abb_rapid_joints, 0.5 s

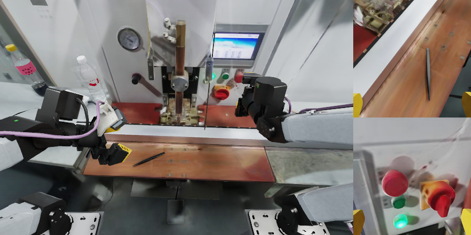R joints 15 80 29 33 17 95, 395 -253 165, 96 -5 -29, -29 2 -96, 91. L joints -17 53 31 -30 30 32, 211 160 131, 37 -63 -68, -86 -50 0, 92. Camera -84 -2 561, 67 -1 -75, -1 -100 0
T_ROB_R: MoveAbsJ [15.1,79.5,29.2,32.6,17.2,95.4], vmax, fine, tool0;
T_ROB_R: g_MoveTo 91.4;
T_ROB_L: MoveAbsJ [-16.9,53.1,31.4,-30.1,30.2,32.4], vmax, fine, tool0;
T_ROB_L: g_MoveTo 92.1;

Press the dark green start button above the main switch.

T_ROB_R: MoveAbsJ [14.1,76.2,25.9,32.4,16.1,94.9], vmax, fine, tool0;
T_ROB_R: g_MoveTo 92.7;
T_ROB_L: g_MoveTo 93.0;
